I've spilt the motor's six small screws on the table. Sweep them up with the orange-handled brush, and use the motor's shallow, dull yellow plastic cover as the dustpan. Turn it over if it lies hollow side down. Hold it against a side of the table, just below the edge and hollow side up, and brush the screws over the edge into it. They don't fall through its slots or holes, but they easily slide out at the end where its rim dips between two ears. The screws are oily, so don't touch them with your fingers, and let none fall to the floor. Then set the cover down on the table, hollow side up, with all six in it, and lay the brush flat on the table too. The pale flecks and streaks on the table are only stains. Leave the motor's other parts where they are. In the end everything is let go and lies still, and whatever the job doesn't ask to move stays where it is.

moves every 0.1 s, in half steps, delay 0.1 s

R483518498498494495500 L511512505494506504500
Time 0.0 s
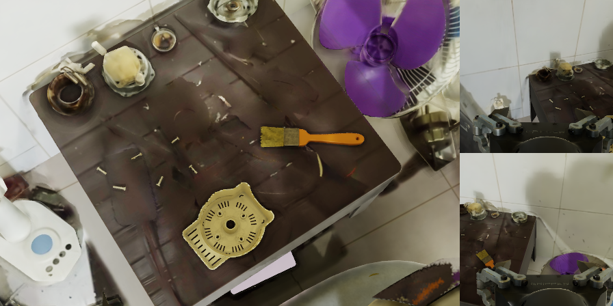C574 R596740348443560556570500571104e662698220 L451738270481557580597500524104e530700147

R463538497497488489500 L520524513487510507500
R448548496496484487500e548500563 L531532518484514505500e440472472
R446550495494482486500e552500574 L535534520484516505500e430470471
R444554491494480486500 L536538517481518506500
R463534497498488490500 L525524513488510505500
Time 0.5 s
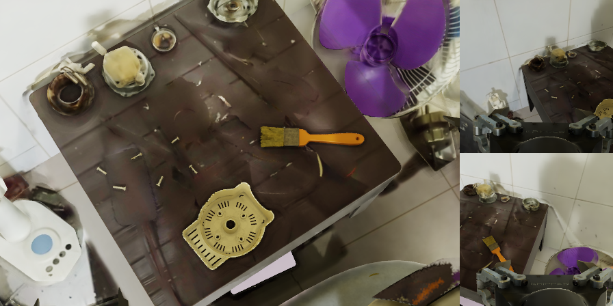C574 R585751347444569546560495580104e670699232 L457746274485567573599508512104e519696144

R463534497496488491460 L524520515491510504500
R454546497495484488460e528510582 L528528516487514504500e437490495
R445552497496480487460e547494614 L532532521484518505500e418488498
R464536495496488491470 L524522515489512503500
R466536496496486491482 L524522515491512504500
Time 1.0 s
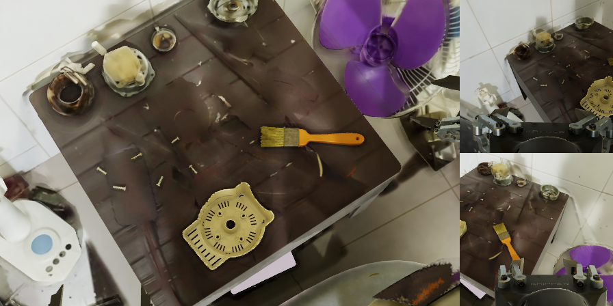C574 R575761347445575537550493587055e677699254 L463752277490574567599513501104e503693143

R456548493495482488491e536464635 L526530515487516504500
R451556495495478488500 L530534520484520505500e325420511
R469540495496486491500 L521524511488514505500e355424511
R469538500496488491500e495482597 L528530503487516504500
R457546496496482491500 L531536509486516502500
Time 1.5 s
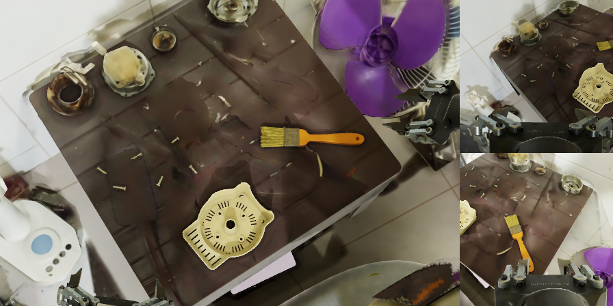C574 R564771345447581526536494593046e681693281 L468759281494580560598517487104e476682148

R452554498496478491500 L530538516484520505500e352434577
R469536500496486494500e476492582 L520526510489514503500e399450561
R469536504497486492500e472494580 L520524510490514502500
R459546501496480491500 L525532513487516503500
R449554499493478492500 L525534517487520504500e411468598
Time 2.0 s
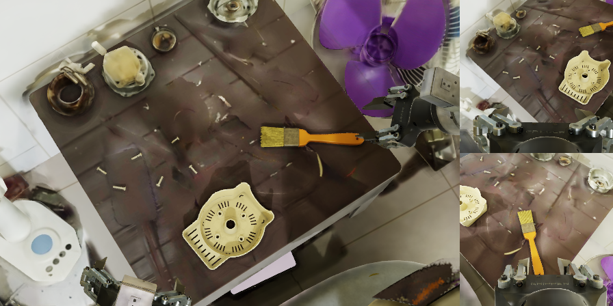C574 R554783344449585514520496598046e675693302 L475766284500586551595516472104e452672162

R467534503496488494500 L514522512491514504500e439474570
R469534504498488495500 L511522514492514503500
R459546501496480494500 L523530516488518501500
R448554500492478494500 L523532521487522503500
R466536505496488495500 L512522515489516503500e457478584
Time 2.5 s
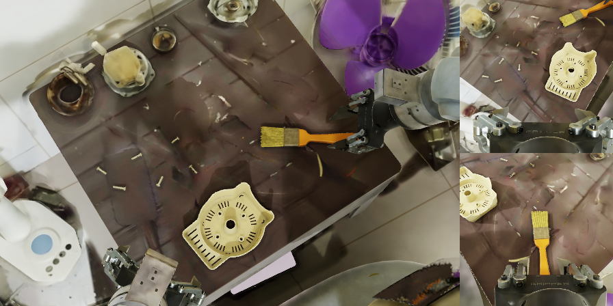C574 R543794342453588502504500600046e664697315 L481773287506590543590514458104e439669182

R489514508 L520536522485524503500e452478615
R500504500e497482519 L531548527482532504500e450476650
Re500478522 L520538522487526504500e463478620
L514538521487526504500e474482612
L513536523487524503500
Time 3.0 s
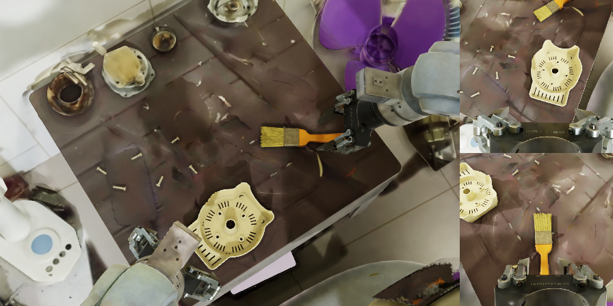C574 R541795343453589501502500600046e659697320 L489781291513594531580509440104e431666203

L519534521488520501500
Re499484515 L508520511493510501500
Re499480520 L505516507496508500500
R503500504 L510518507494510499500e498484553
L512518511496512500500e499480563
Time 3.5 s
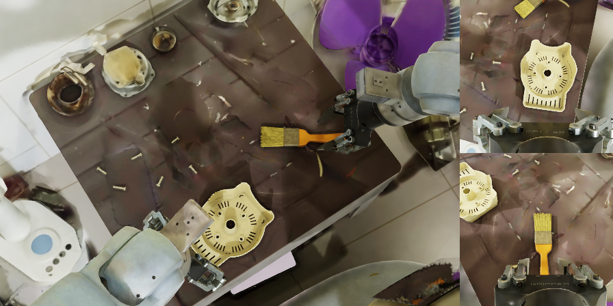C574 R541795343453589501502500600046e659695322 L493787294518596522572503430104e430666218

L503514511497510501500
Re497480519 L503512504496506500500
Re498476521 L503510504496506500500
L504510505e501476546
L504510506498504499500e503470551
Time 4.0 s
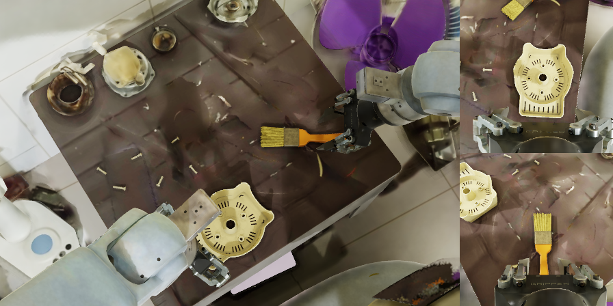C574 R541795343453588501502500600046e658693324 L496790296520596518568500426104e430664228

L500508504497508501500
Re497480519 L496506503
Re497480519
Le502488514
Le502488514
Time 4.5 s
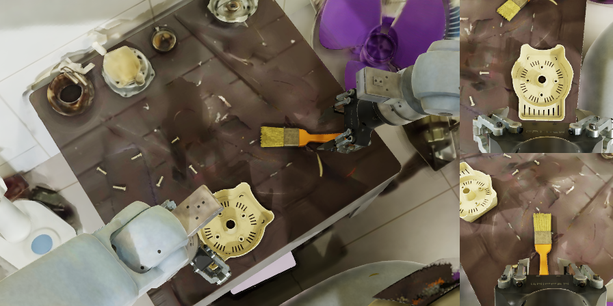C574 R541795343453588501502500600046e658691326 L496791296520596517565499424104e431661234

hold
hold
hold
hold
hold
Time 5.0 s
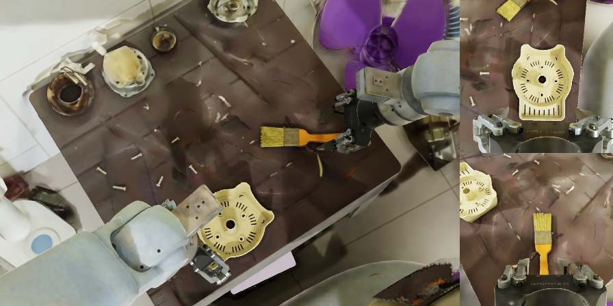C574 R541795343453588501502500600046e658691326 L496791296520597517565500424104e431660236

hold
hold
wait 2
R500502500 L500504500
R500504500 L500508500
R498508499500498500495 L500510500
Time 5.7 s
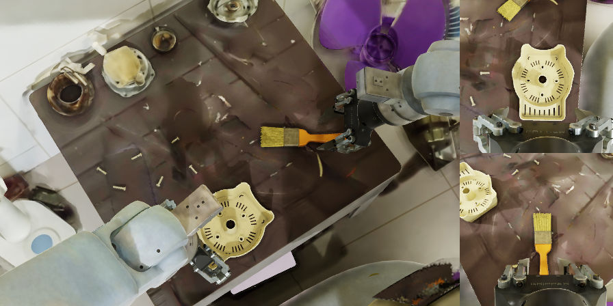C574 R542796343453589501503500600046e658691326 L496792297520597517565500424104e431659237

R496508498500498500495e491490513 L502514496e506484532
R495508497e489488517 L499512497e508480538
R497506501 L493512496
R497508501 L494512499
R494506499 L501512498
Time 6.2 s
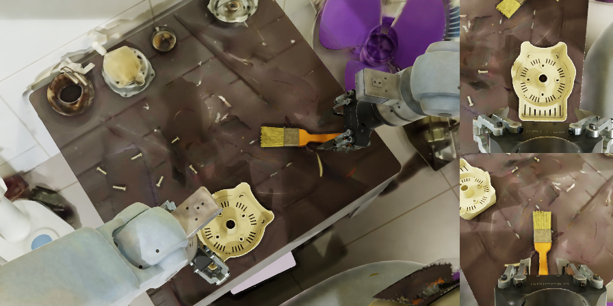C574 R542798344454589501502500600042e656689328 L495794297520597517565500424104e432657242

R495506497499498502494 L501512498e508490529
R496508498499498502494e490490515 L501514498e509486531
R496508498e488488519 L494512499
R497506501 L495512497
R496506500 L499512497
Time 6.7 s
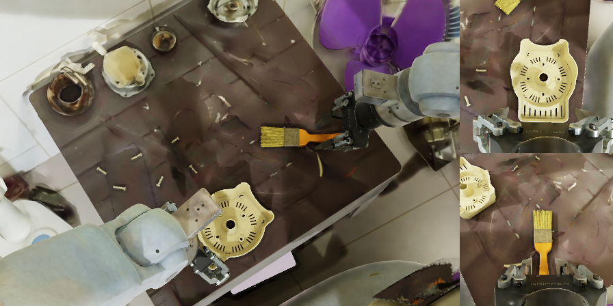C574 R541799344453588500501500600037e655688330 L495797297520597517565500424104e433656246

R496506498 L502512496e507496522
R496506498 L502512496e510494525
R497506496e489492512 L496512498
R497506496e487488516 L496512500
R498506499 L498508499
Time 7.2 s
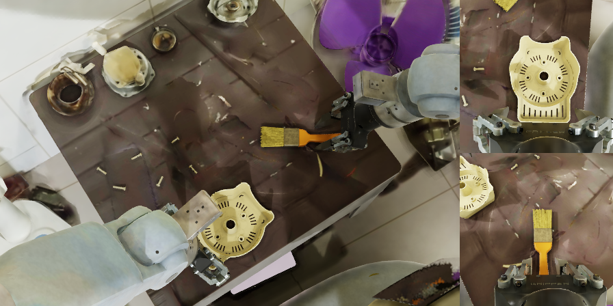C574 R541801344453588500501501600037e654687331 L495800297520597517565500424104e434656249

R496506500 L502504496
R500500500 L500500500
R500500500
hold
hold
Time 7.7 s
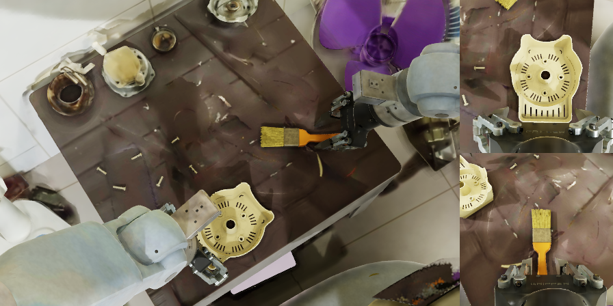C574 R541801344453588500501500600037e653687332 L495800297520597517565500424104e435657250

hold
L504500497
L505502496
R498500499500500500464 L505502496500502500460
R498500499500500500464 L503502495500502500460
R498500499500500500475 L502500496500500500460
R500500500500500500488 L502500496500500500460
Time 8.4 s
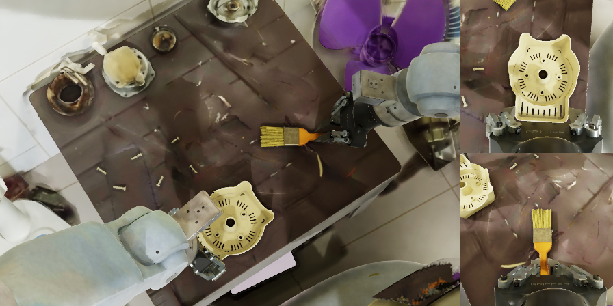C574 R541801344453588500501501600013e653687332 L495800297520597517564500423081e435656250

R500500500500500500488 L502502496500500500460
R500500500500500500488 L502502496498500499460
R500474500 L502480496
R500448500 L499460497
R496426503 L480462503
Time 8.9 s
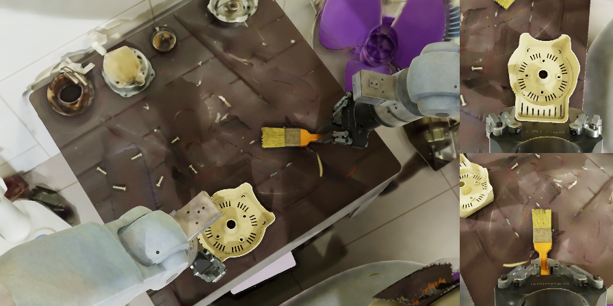C574 R541797344454589500501501600013e654684333 L495797296520597516564499424081e434654248

R495420502 L461474505503502499490e493462483
R496418500e519454507 L450482506e492464480
R493444501e508462511 L461488505503500499490
R497446501 L454496506
R504438497 L438502502502502496490
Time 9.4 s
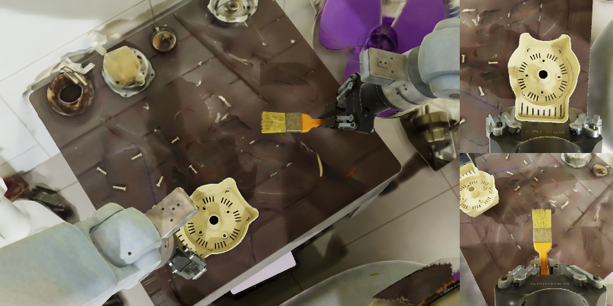C574 R541781344454589500501501600013e658676334 L487793296522596517563499423081e432648243

R497420501 L422502507504502497490
R493444501 L443502507
R495476502517472502490e498466513 L443502507502500501490
R500496500530444499490e490462520 L436502506501504498490
R504498500534436499490 L416502506503502499490e492502467
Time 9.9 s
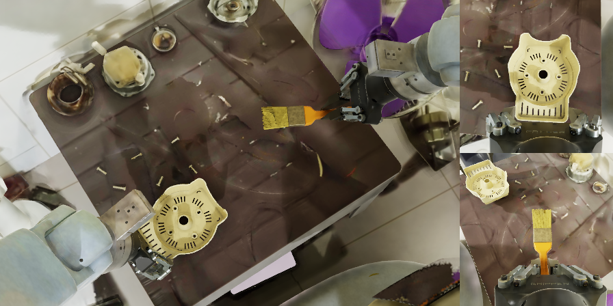C574 R540771344453588500481490598013e659669335 L472794297525595518561499421081e431646238

R502498501534436499490 L415502508504502497490e491508464
R503500499534436499490 L419504508
R498498499534436499490 L419504508503500499490
R501498498534434499490 L419504505505502498490
R498498499534434499490 L416506502
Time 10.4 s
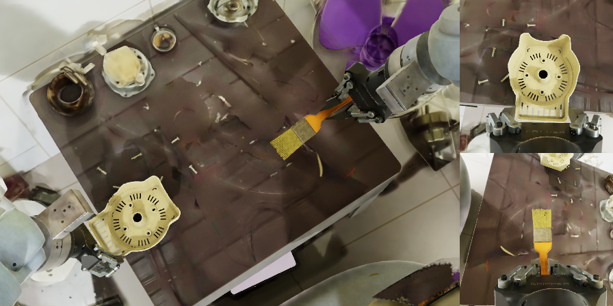C574 R540771344453588500431463562013e657664338 L454794298529594520559499419081e430648233

R502500501534436499490e497498501 L417510500501502498490
R501500498519464498490e501504498 L449506503e497518492
R501500498519464498490 L445506506502500501490e498522490
R500498500530444499490 L440504507504500497490
R500498500534436499490 L419508505504502497490
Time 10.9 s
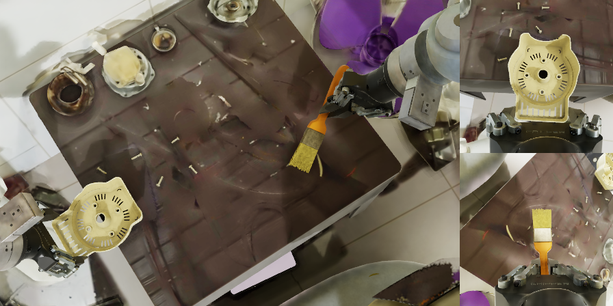C574 R541771344453588501412454512013e656662339 L439795298531593521557499418081e429651232

R500498500520464501490 L446506504
R499500497520462501490e503504499 L446510504
R499500497530440499490 L441510506504502497490
R502498496532438499490 L426512505
R500498500536434500490 L445538501
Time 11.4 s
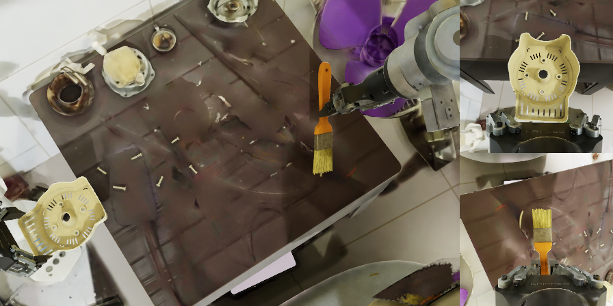C574 R541771345453588501419458459013e656661340 L424798298534591522556500417081e431659236

R500498496538426500490 L470562505500500500490e516574522
R500500496532438499490e500502500 L488564501e518574518
R486496493516464504490e498508499 L494564504
R471492487504480509490 L504566506
R455490486505476516490 L507544504
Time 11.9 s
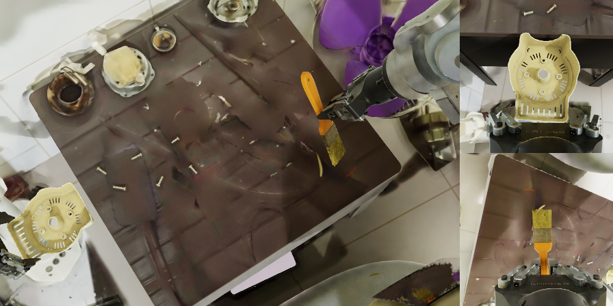C574 R538770343450587499448470420013e654661341 L421813300534591522556500417081e434671240

R444488482508470520490 L500514500
R443490480510470521490 L492498503
R443490480510470521490 L497498505
R443492480510470521490 L497498505
R442490481511472522490 L501498503
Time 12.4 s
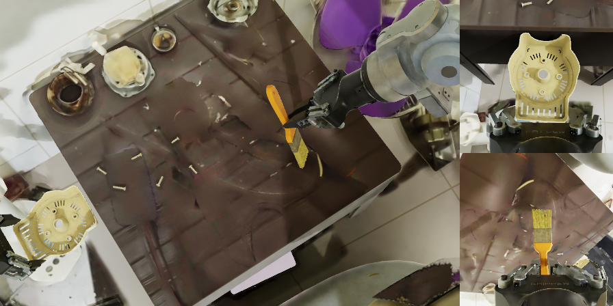C574 R522766338435576490479470407013e649663343 L421815300534592522556500417081e436676242

R444490482513472523490
R445492481513474523490e477526506
R444492482514476525490e475532505
R440488481514476525490
R441492483517476524490
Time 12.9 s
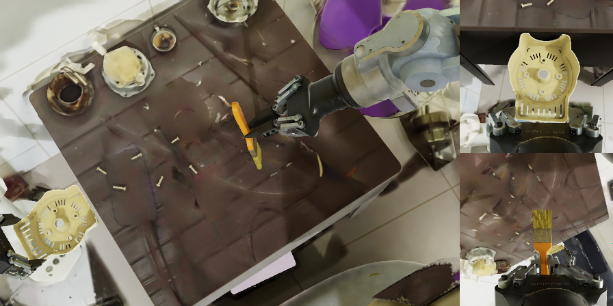C574 R507763333423562482508482402013e642669346 L421815300534591522556499417081e436676242

R439494482518478527490
R452518484515482523490
R463536488511486517490
R474542493509490514490
R485528499507494508490e485530494
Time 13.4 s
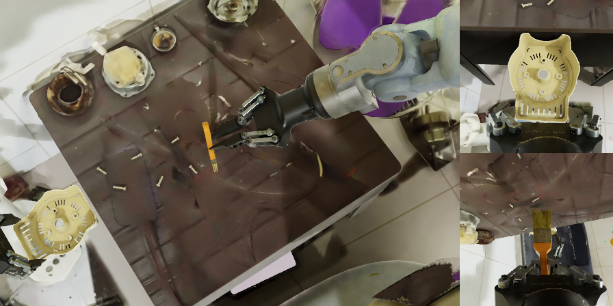C574 R494766329415548476526498403013e633676347 L421815300534591522556500417081e436676242

R497526501
R496522503
R496522500
R498518499
R500516500
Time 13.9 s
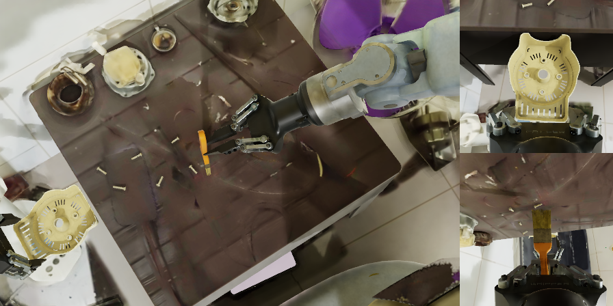C574 R493771329415548476527500404013e630680347 L421815300534591522556500417081e436676242

R500514500
R500514500
R500514500
R501514498
R501510498
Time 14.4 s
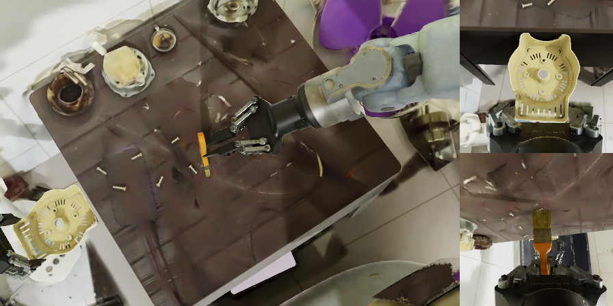C574 R493775329415548476527500404013e629682346 L421815300534591522556500417081e436676242

R500504500
hold
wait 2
L502500501501500498490
L504500502502498496490
L504502502
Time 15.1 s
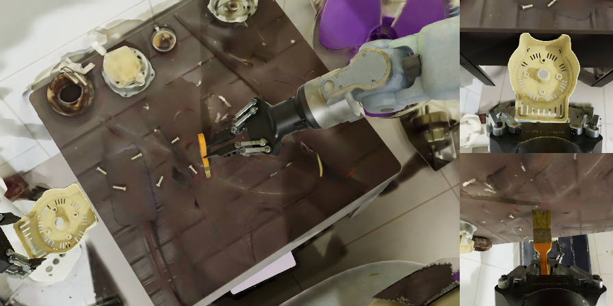C574 R493775329415548476527500404013e628682346 L421814300534591523556500417081e436676242

L506504501
L506502501
L508502502
L507502504
L505500503
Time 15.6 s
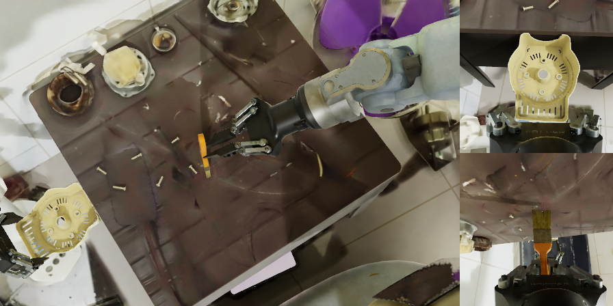C574 R493775329415548476527500404013e628682346 L422815300535591523557499418081e436676242

L506500505
L506500505
L500500500
hold
hold
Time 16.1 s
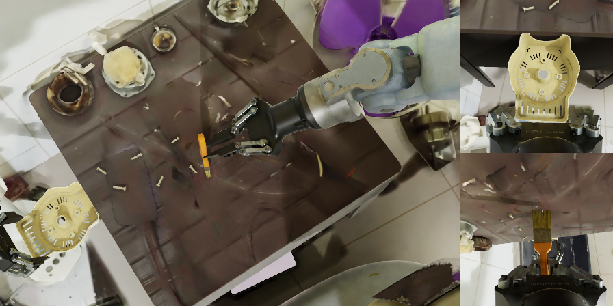C574 R493775329415548476527500404013e628682346 L422814301535591524557500418081e436676242

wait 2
R500502500
R501504503
R501506503
R501508503502498501490
R500508500
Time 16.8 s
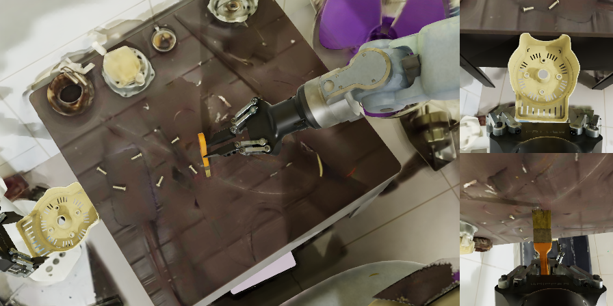C574 R493776329415547476527500404013e628683346 L422815301535591523557499418081e436676242

R502510501
R502508501
R503508499
R501506498
R501506498
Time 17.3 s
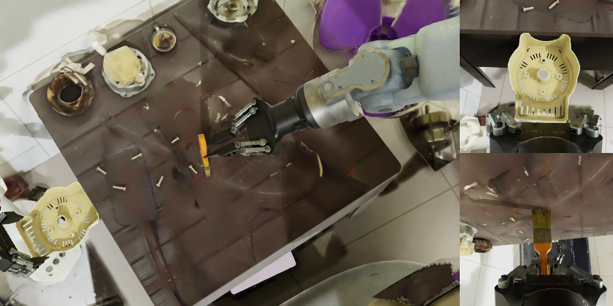C574 R493777329415547476528500404013e627683346 L422815301535591523557499418081e436676242

R500506500
R502508501
R500500500
hold
hold
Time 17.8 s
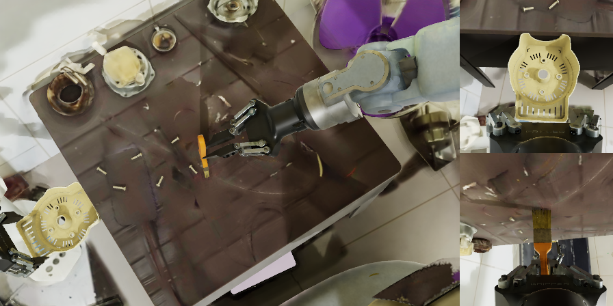C574 R493778329415547476528501404013e627684346 L422815301535591523557499418081e436676242

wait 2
R497500501
R495498502
R473498495
R450500488
R438500484
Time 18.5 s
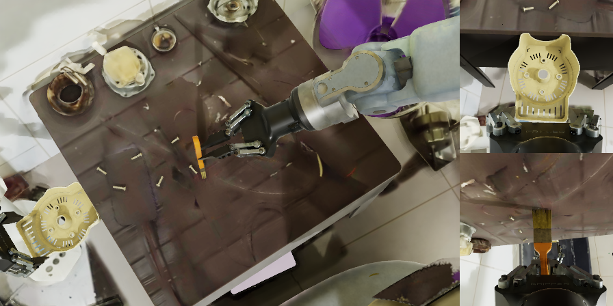C574 R488778328415548476528500404013e623685346 L422815301535591523557499418081e436676242

R441500488
R443500489
R442498486
R442498486
R442500486e458524490
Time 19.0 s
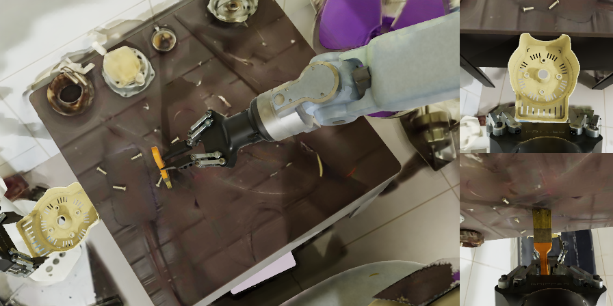C574 R474777324416548476528500404013e611689346 L422815301535591523557499418081e436676242

R441500488e459524488
R441500488
R442500486
R441498488
R441500488
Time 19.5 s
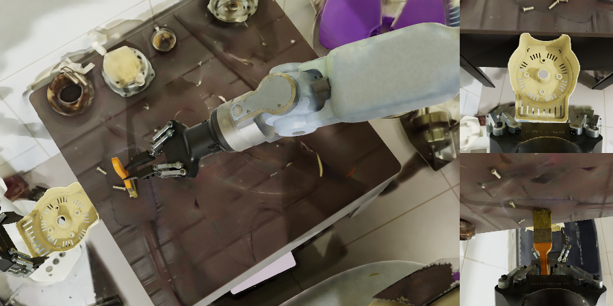C574 R459778319416548475528500404013e600693343 L422815301535591523557499418081e436676242

R441500488
R443500489
R443500489
R443500489
R445500490e457520474
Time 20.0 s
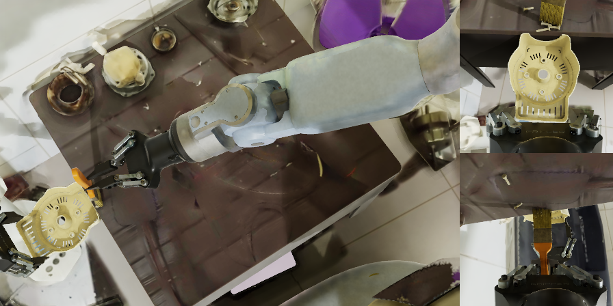C574 R445778315415548476528501404013e588696339 L422815301535591523557499418081e436676242

R466500496e479518480
R471500496
R469500495
R464496491
R479498498
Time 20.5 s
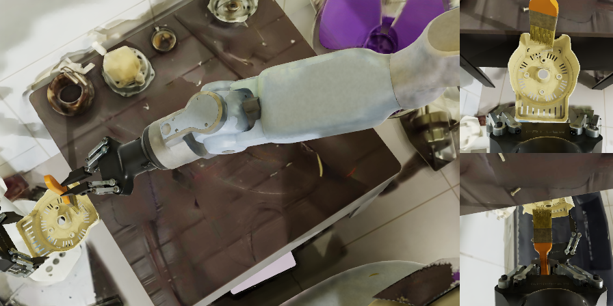C574 R436777313415547475528501404013e581698336 L422815301535591523557499418081e436676242

R486480502
R484458496
R484460496
R493482501e504504497
Re506510496
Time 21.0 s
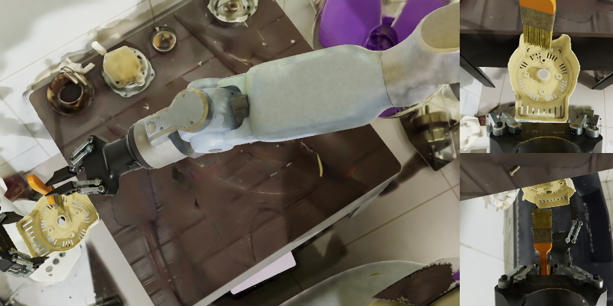C574 R433772312415548476528501404013e579697336 L422815301535591523557499418081e436676242

hold
hold
hold
R518500514499498502490 L495500502
R535498525499494502490 L487500504
R552502538500492500490 L478500516
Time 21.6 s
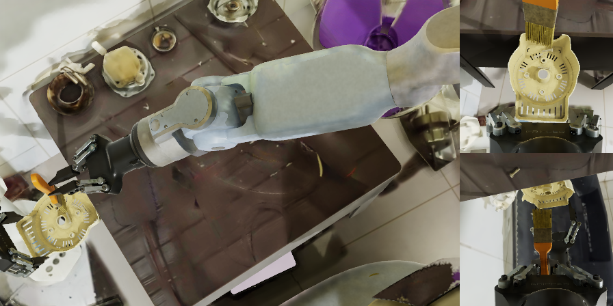C574 R437773315416547474530500404013e582697337 L422815301536591523556499417081e437678243

R557498538500490500490 L473500527
R549500532502492501490 L475500527
R549500532502492501490 L476500524
R556498531500490500490 L477500522500496500490
R550500535501492498490 L481500519
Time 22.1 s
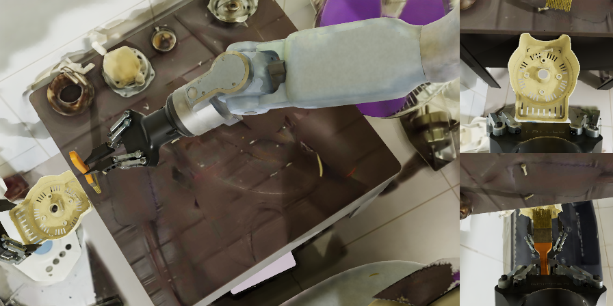C574 R451772323418546467537500407013e592694342 L418815307536590523557498418081e441683248

R549500536503492499490 L486500513
R555498533502490501490e538496508 L495500506
R552502538500494500490e538498506 L498500504
R548500538499494502490 L499498502
R554498535500490500490
